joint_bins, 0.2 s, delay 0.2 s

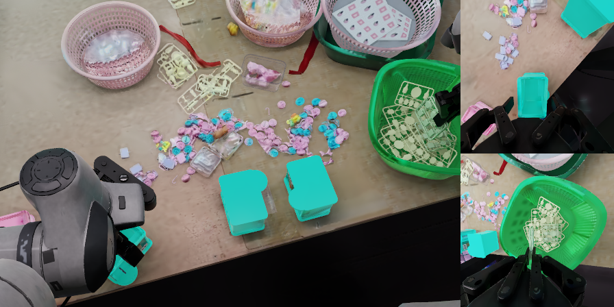R joints -25 0 -9 -139 13 131 -42, 391 -525 150, -1 20 -98, -2 -98 -20, 9. L joints 37 -12 -67 -160 -24 153 43, 343 146 84, 0 0 -100, -79 -61 0, 88. Camera 67 -2 955, 41 -12 -90, -27 -96 0

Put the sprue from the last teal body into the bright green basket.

128 129 128 128 127 129 129 0 127 128 128 128 127 127 128 255
